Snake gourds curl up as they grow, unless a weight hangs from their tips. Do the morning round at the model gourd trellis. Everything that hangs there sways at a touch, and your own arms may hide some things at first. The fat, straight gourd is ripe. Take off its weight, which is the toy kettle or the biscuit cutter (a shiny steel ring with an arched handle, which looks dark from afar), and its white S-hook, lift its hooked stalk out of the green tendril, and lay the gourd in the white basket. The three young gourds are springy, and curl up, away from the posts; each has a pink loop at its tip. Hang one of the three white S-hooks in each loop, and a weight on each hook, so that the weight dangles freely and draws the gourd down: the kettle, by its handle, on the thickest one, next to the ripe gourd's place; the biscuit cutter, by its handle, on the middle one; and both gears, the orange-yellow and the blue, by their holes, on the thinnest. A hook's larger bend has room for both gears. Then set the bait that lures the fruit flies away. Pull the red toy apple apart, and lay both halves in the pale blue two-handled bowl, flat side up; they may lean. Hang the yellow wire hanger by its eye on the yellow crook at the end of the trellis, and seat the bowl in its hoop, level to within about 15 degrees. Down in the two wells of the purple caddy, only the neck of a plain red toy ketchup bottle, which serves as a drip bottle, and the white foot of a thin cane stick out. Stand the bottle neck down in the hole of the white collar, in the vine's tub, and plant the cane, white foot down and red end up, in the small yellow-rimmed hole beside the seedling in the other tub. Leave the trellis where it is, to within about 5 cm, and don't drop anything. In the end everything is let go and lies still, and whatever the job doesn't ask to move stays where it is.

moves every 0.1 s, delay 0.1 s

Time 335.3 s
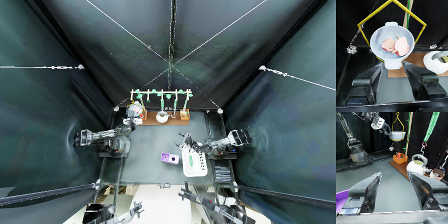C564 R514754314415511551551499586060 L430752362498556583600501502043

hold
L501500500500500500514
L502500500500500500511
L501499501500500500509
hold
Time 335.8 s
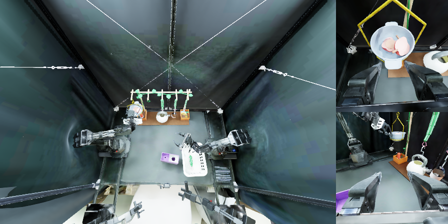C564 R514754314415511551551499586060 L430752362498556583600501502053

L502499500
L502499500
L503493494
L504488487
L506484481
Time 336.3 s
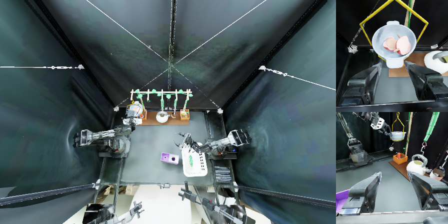C564 R514754314415511551551499586060 L429751360496556583600502503054

L506482479
L505479475
L504476472
L504473467
L503470465
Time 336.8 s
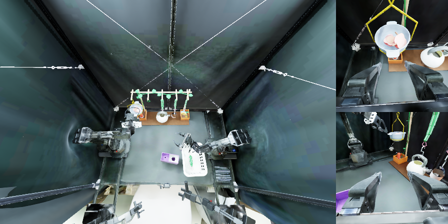C564 R514754314415511551551499586060 L430744351497556583600502502054

L501479477
L500489490
L500495499
L502496499
L502497499
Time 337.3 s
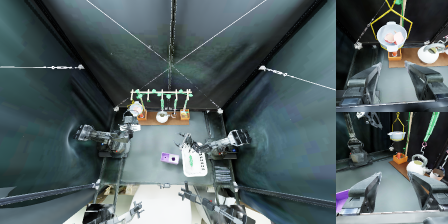C564 R514754314415511551551499586060 L430739344498556583600502502054

L501497500
L502497499
L502497499
L503497500
L502497500
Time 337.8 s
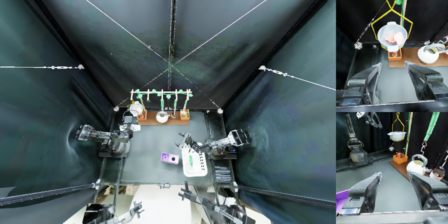C564 R514754314415511551551499586060 L430739344497556583600502502054

L502497500
L502497499
L502497499
L502497500
L503497500
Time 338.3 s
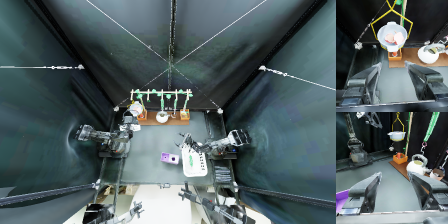C564 R514754314415511551551499586060 L430739344497556583600502502054

L502497500
L502497499
L502497500
L503497500
L503497500
L502497499
L502497500
L503497500
L503497499
L502497500
L503497500
L503497500
L502497499
L502497499
L503497500
L502497500
L503497499
L502497500
L503497500
L503497500
L502497500
L502497499
done
